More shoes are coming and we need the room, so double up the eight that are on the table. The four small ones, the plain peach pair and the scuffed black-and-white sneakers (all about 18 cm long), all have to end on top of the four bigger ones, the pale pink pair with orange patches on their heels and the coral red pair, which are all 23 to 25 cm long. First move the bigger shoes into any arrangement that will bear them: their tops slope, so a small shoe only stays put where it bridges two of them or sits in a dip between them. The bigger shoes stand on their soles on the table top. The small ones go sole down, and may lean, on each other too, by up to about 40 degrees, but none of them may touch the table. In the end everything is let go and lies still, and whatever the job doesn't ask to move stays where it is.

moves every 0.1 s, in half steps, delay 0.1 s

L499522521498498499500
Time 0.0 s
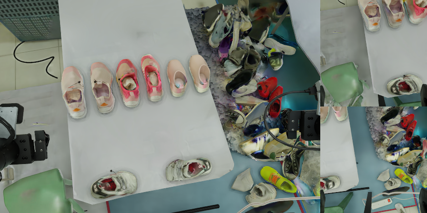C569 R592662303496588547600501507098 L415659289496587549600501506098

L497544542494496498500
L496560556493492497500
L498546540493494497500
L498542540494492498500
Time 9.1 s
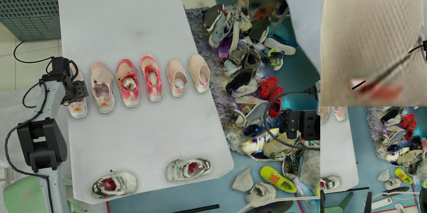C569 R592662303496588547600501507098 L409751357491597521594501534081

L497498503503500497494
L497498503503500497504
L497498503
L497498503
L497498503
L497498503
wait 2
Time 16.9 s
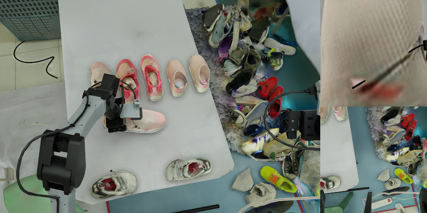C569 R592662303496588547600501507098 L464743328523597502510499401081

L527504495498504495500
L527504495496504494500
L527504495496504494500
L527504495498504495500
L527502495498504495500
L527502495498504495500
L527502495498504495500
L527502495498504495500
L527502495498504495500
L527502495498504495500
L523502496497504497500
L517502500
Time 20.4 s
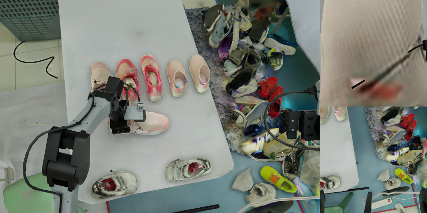C569 R592662303496588547600501507098 L467749328525597501508499400081

L501520496
L502522494
L501522496
L500500500500500500500
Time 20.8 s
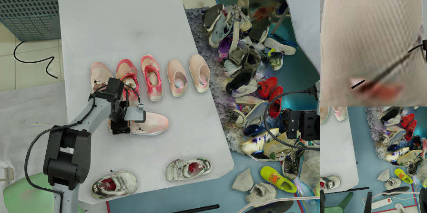C569 R592662303496588547600501507098 L467751328525597501508499400081

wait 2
L500498500
L498496499
L499494497
L497492497
L497490497
L497488497
L495486496
L495486496
L495484496
L495484496
L495484496500500500517
L495484496500500500517
L494484498502500501510
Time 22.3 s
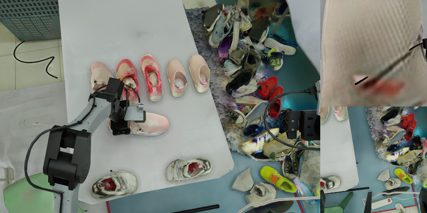C569 R592662303496588547600501507098 L467751328525597500508498400092

L494484498
L493484497
L494482500
L481434499
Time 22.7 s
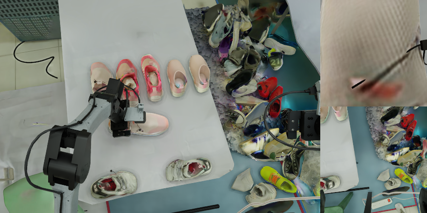C569 R592662303496588547600501507098 L467751327526597500508498400097

L468388499
L468346512508500501500
L470322536518496498500
L478364541522496498500
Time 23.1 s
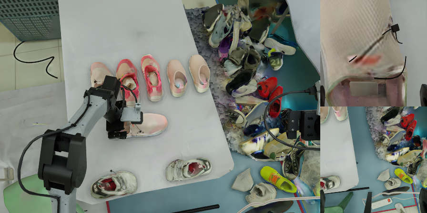C569 R592662303496588547600501507098 L464737323524597494508491401097

L478408541516482502500
L474444535508468507500
L466458539505452508500
L459464542504444512500
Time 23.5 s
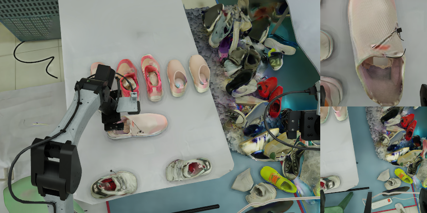C569 R592662303496588547600501507098 L463727328525597501517496402097

L454470543504440512500
L453474545504438512500
L453482540502436511500
L452484542502436511500
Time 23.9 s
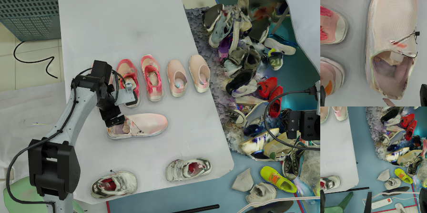C569 R592662303496588547600501507098 L459725332521598506543496410097

L452488544504436512500
L452492544504436512500
L451496546505434510500
L451496546505434508500
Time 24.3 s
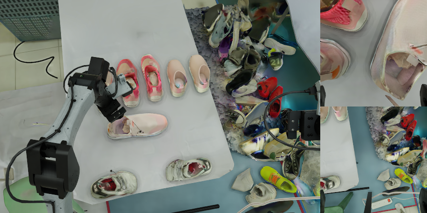C569 R592662303496588547600501507098 L456724336516598511566498425097

L451494546507434509500
L451494546507434509500
L451492546510436508500
L448494547510434508500
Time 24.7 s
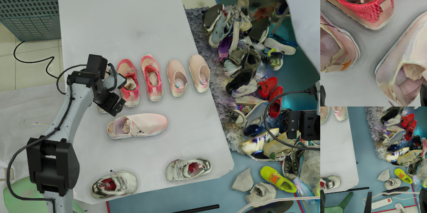C569 R592662303496588547600501507098 L452724341511598517585500447097

L447494544511434506500
L447494544511434506500
L447492544511434504500
L447492544513436505500
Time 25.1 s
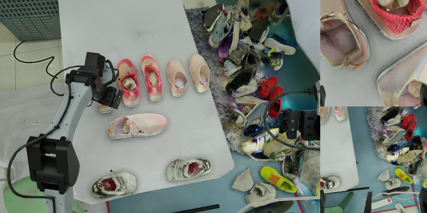C569 R592662303496588547600501507098 L448725346506597522596500473097

L448492542513438505500
L451492539511444504500
L454492536511450504500
L460492528511464506500
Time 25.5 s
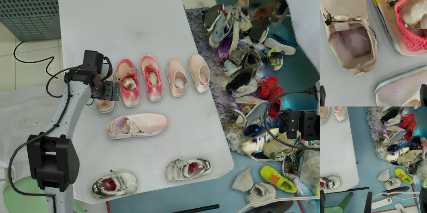C569 R592662303496588547600501507098 L445725350502596526600499497097

L460492526509466505500
L460494526509468505500
L459496530511466506500
L457496529511464506500
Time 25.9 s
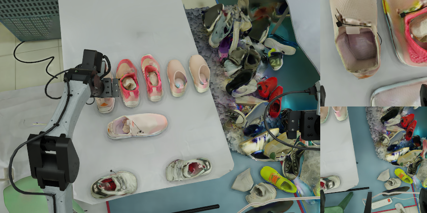C569 R592662303496588547600501507098 L444725352500596529600497509097

L461496524508470507500
L465494519506478507500
L467490520505484508500
L468488518507488509500
